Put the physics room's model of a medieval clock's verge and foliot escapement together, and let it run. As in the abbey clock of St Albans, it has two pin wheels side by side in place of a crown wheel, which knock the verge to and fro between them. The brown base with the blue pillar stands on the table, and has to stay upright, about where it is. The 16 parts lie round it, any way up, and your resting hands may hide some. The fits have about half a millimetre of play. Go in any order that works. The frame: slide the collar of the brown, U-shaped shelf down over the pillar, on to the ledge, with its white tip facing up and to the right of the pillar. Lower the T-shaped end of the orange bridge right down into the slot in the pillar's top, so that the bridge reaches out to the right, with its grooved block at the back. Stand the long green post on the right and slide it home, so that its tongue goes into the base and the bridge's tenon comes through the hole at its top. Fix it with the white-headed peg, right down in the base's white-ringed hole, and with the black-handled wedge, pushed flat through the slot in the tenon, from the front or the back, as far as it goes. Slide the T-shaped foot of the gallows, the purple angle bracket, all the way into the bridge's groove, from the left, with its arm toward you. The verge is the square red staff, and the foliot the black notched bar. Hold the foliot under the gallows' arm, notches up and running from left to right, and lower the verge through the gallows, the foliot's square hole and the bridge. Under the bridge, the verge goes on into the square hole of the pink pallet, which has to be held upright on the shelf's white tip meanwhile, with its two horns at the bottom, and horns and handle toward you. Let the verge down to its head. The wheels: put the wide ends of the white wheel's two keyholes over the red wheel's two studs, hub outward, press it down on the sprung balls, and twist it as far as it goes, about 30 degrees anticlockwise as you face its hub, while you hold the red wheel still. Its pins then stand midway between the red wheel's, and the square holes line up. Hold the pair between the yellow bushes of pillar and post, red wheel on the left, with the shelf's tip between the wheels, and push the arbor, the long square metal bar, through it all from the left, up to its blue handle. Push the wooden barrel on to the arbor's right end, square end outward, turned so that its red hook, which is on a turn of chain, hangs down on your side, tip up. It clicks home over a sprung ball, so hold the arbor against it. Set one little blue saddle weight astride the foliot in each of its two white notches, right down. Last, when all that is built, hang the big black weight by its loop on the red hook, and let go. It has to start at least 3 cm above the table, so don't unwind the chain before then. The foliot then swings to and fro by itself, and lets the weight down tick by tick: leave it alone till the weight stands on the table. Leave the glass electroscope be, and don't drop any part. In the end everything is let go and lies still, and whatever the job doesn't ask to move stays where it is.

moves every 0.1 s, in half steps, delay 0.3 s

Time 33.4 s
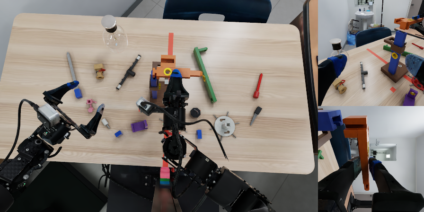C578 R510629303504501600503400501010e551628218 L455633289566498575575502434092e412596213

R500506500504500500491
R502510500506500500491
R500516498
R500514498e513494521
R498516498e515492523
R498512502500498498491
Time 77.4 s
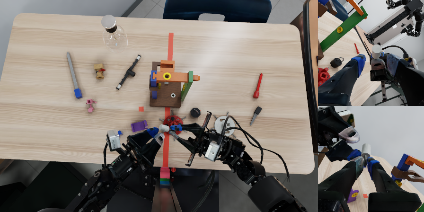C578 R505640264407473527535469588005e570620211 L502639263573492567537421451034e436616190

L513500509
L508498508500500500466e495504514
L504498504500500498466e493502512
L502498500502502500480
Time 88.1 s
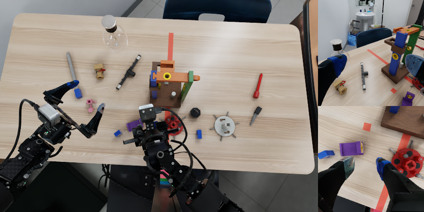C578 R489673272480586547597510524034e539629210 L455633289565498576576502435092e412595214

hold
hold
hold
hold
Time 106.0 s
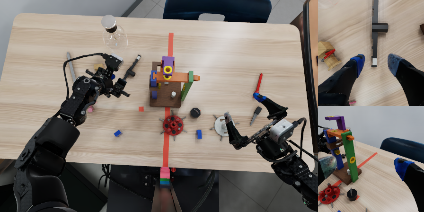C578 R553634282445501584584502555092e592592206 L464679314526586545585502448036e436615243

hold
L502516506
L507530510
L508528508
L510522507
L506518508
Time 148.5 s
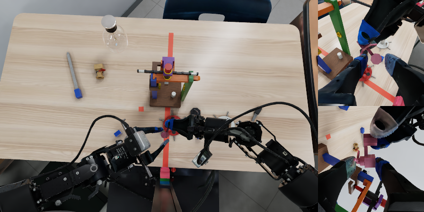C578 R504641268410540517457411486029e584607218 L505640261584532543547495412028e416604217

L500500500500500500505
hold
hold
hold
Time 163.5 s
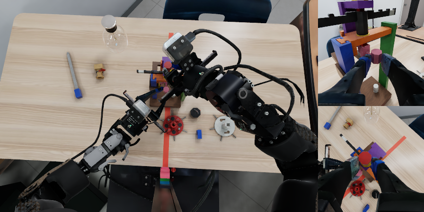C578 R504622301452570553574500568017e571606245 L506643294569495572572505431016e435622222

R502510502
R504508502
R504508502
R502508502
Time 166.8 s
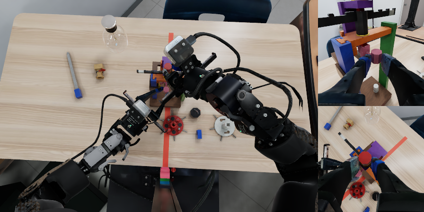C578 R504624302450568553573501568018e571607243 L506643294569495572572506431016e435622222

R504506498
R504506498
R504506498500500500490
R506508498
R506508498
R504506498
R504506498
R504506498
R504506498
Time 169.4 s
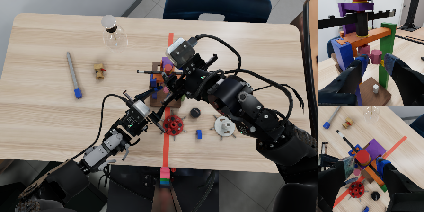C578 R505625301450568554573500568034e572607242 L506643294569494572572506431025e435622222

R525466475 L475502475
R536458466504502502500 L462504462
R552498463510514503500 L442504463498498502510
R564544461516524505500 L430500470496498502510
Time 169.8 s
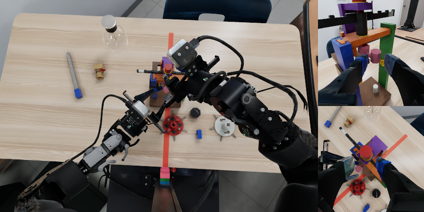C578 R506623299450569553573501568034e574606240 L505643293570494572572505431025e434621222

R573592448514528505505 L405490487496496504522
R579610440514532505505 L386482498496496504518
R585622434510536505505 L370476507496496504528
R584626430508534506500 L368476507496496504519
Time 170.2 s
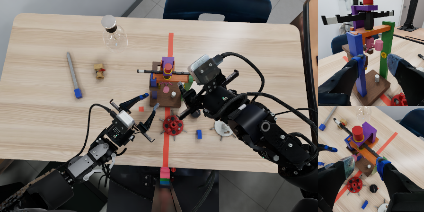C578 R517623294454560566581497559035e582605228 L495642287569494572573504431038e426616217

R589630431508534504500 L378480506496496506524
R589630431510536503500e472522415 L388484506494496508515
R585626432510538505500e454540418 L412488505496496506516
R585622432513538509500 L432490504498498506509e488468495
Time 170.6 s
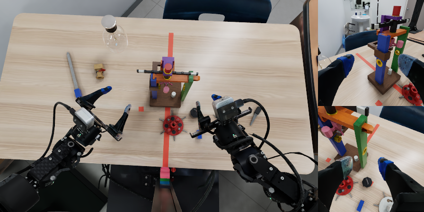C578 R535645284472544585594496533040e586604205 L469635288567495574574501433076e416602215

R579610440512536507505 L464498500498498504505
R575602446512534505506 L484502501
R558576461510526505500 L496504498
R546560470506520504500 L498502498
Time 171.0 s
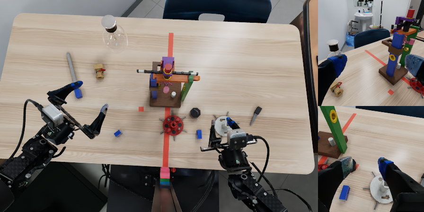C578 R550664274489534594599498512041e579609195 L456633289566497575575501434092e412595215

R526526491506512502500
R510510499502506500500
R502496504
R502494504
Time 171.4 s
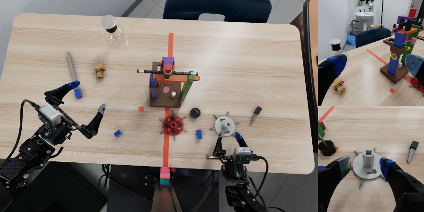C578 R560678266503528596600501496045e570616192 L455633289565497576576501435092e412594214

R500496504
hold
hold
hold
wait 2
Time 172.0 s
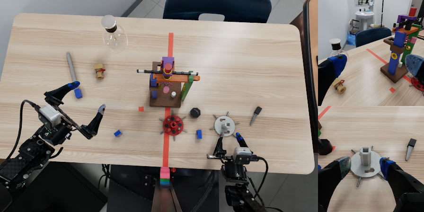C578 R561679267505528596600501495045e569617192 L455633289565498576576501435092e412594214

R499512512
R499524522502498500500
R499524520
R497520516
R495518514
R495516514
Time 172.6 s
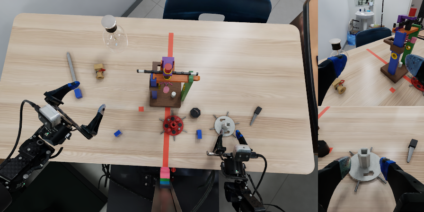C578 R562681270506526596600501494045e567620195 L455633289565498576576501435092e412594214

R497514510502498500500
R496512508
R496516508
R495514510
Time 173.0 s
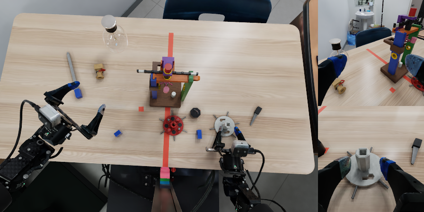C578 R561683272505525597600502494045e565622199 L455633289565498576576501435092e412594214

R494512506
R494506502498496500460
R496504498498496500460
R496502498498498500469
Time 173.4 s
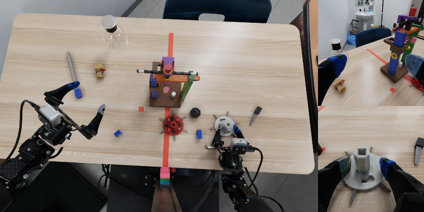C578 R561686275506524597600502494045e562624202 L455633289565498576576501435092e412594214

R496502498498498500480
R496504498498498500480
R498504498500498500480
hold
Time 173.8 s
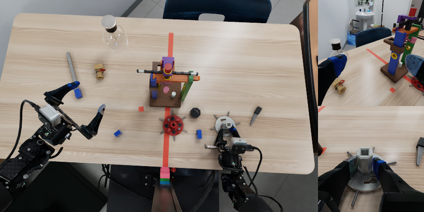C578 R561686275505525597600502494022e562624202 L455633289565498576576501435092e412594214

hold
hold
hold
R504478492 L515518489496504502493
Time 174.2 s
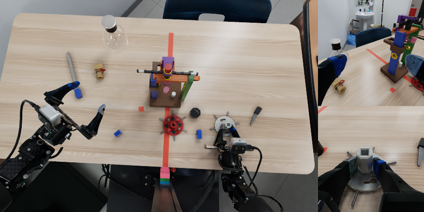C578 R561686275504524597600502495022e562624202 L455633289565498576576501435092e412594214

R505456484 L531536478490508507493
R493434478504498500490 L550558465484512509481
R483428479504496500490 L564568459482516507485
R443426489502488502490 L576580450478518507476
R414428498502482502490 L579586448476518509482
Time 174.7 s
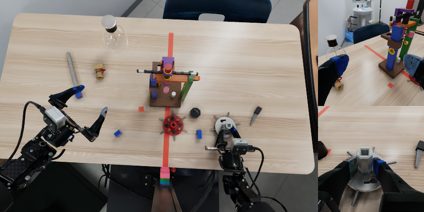C578 R560682273503526597600501496022e566621198 L458638286568504573573502432082e412595214

R384434508504476504490 L581588448477518511474
R372446511502472504490 L582586450479518511482
R369472515502472504490 L584586450478518509474
R371490519504474504490e455538516 L585586450476518509482
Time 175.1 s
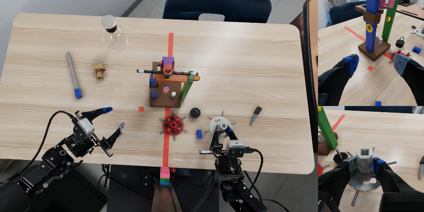C578 R548669272495526596600500505022e571616193 L472655275576521562564497423051e416602213

R385504518504476506490e447540517 L580578454478518509479
R407514515502482504490 L574568460482516507487
R439520513502488502490 L559552471486512505486
R458520510502492502490 L551540477488510503492
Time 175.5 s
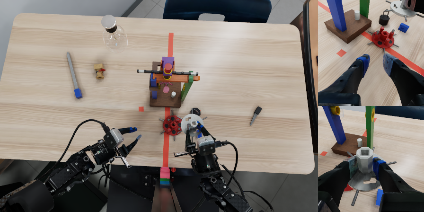C578 R523666273476526593597501524022e567619195 L486673264579538547555489417018e422612213

R484522509 L530518490494506500500
R494524506 L514504499
R498514506 L506500504
R498502504 L504500502
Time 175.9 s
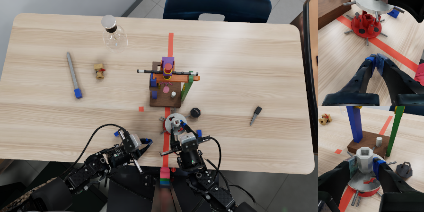C578 R513671275469527591595502532022e561624198 L496683258581546537549483414000e428618214

R498492506 L506498502
R498492504 L506498500
R498492504 L506498502
R498492504
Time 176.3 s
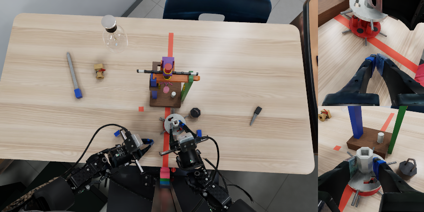C578 R512674275468527591595501533022e559625199 L496684258581546537549483414000e429619215

R498494504
R500496502
hold
hold
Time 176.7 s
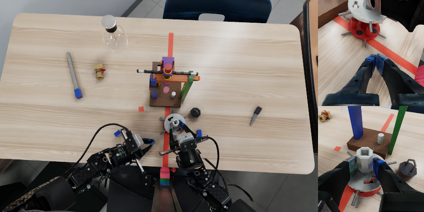C578 R512674275468526591595502533022e559625199 L497684258581545536548483414000e430619215

hold
R500504500 L504502502
R500506500 L508506506
R500508502502500500490 L508506506
R500508502 L510506507
R500510502 L510508507
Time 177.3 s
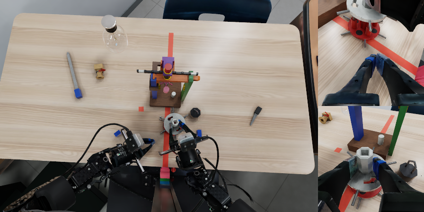C578 R512674275468526591595502533022e558625200 L498684258581545536548483414000e430619215

R500508500 L510506505
R500508500 L510506505
R500508502 L510506507
R500506502 L508504508
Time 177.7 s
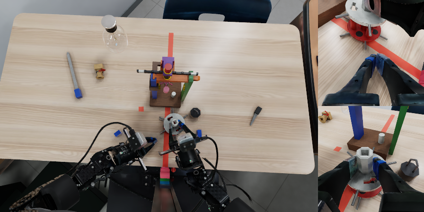C578 R512675275468525591594502533022e557626200 L499685259581546536548483414000e432621216

R500508502 L508504508
R500510500 L510508507
R502510500 L508506506502498502500
R502508502 L510504507
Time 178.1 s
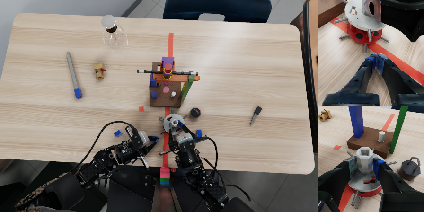C578 R511676275468525591594502533022e556626201 L501686261581545536548483414000e434622217

R502510502 L510506507
R500510502 L510506505
R500506502 L504502504
R502504502
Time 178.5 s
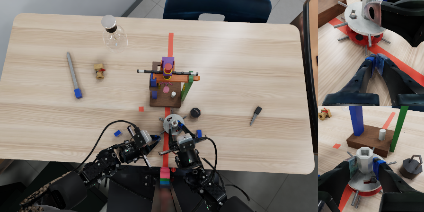C578 R511678275468525591594502533022e555626201 L503688262581546537549484414000e436623217

R504504500
R502504500
R502504500
R502502500
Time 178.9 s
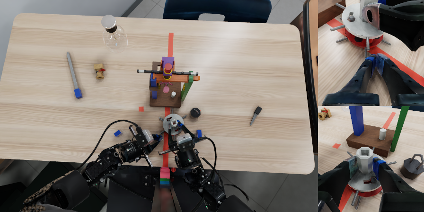C578 R511679275468524591594502533022e555627202 L504688262581546537549484414000e437624218

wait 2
R506510496494502498490 L502504502
R510518491490502497490 L504508504
R508516492490500497490 L506512506
R506516492492498498490 L508510506
R506516492494488498490 L506508502
R505516490494478496490 L502508498
R505516490494472494490 L500508496
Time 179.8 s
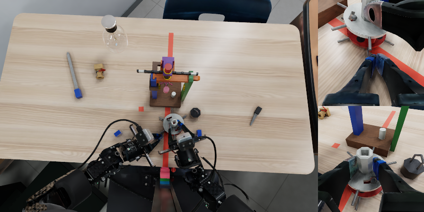C578 R511679276468526591594502533022e555626202 L504689263581545538549484414000e438624219

R505516490494472494490 L498508494
R503518490494472494490 L498508494
R503516490494470494490 L498508494
R503516488494470494490 L498508494
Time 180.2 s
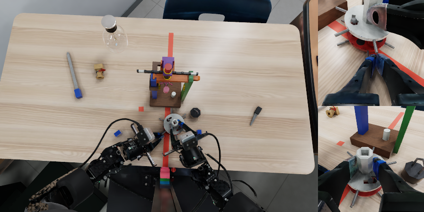C578 R511679276454525585588503547022e560625205 L505689264581544538549484414000e439625219

R503516488496470494490 L498508496
R503516488498470494490 L496508496
R503516488496470494490 L496508496
R503516488496472494490 L496508496
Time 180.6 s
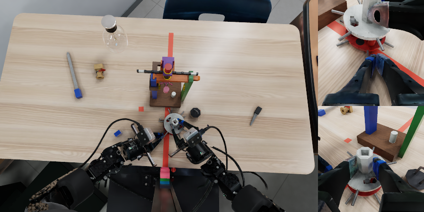C578 R511679276440526576579503561022e564624208 L505689264581544538549484414000e439625219

R503516486496470494490 L496508496
R503514488498472494490 L496508496
R506512492498476494490 L496508496
R504506494500486496490 L496508496
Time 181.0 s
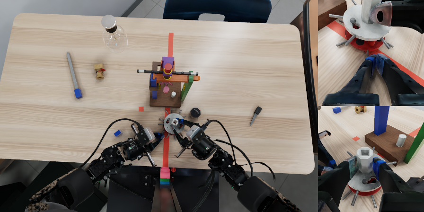C578 R511679275427525564566502575022e566623213 L505689264581544538549484414000e439625219

R504502496500494498490 L494508498
R502496496502498500490 L494508498
R500494496502498502490 L494508496
R502496496 L494506498
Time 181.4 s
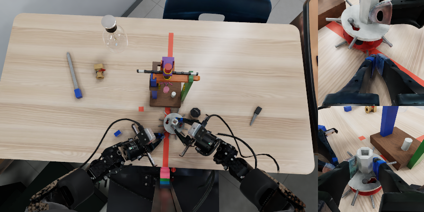C578 R510679275420525555557502582022e566622218 L506689264582544538548483414000e439625219

R500498496 L494506498
R500498496 L496506498
R500498496 L496506498
R500498494 L496506498
R500498494 L496506498
R500500496 L496506498
L496506498
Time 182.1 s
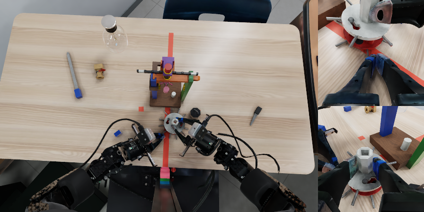C578 R511679275420525555557502582022e567622217 L506689264582544538548483414000e439625219

R498500496 L496506500
R498500496 L496506498
R498500496 L496506498
L494506498
L481494483
L468482470500498500500
R502478502 L450472461498494500514
R506458506 L444468459496490500506
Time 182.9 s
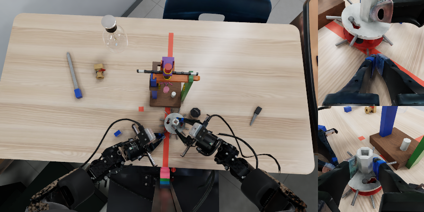C578 R511678275420525554556501583022e568622217 L505689263581545537548484414000e437624218

R504444508498508508490 L416462470488472507505
R505440510495514512490 L393460478483454511500
R502456508491518518490 L377454480479446515510
R502474508489518521490 L373456477475446517508
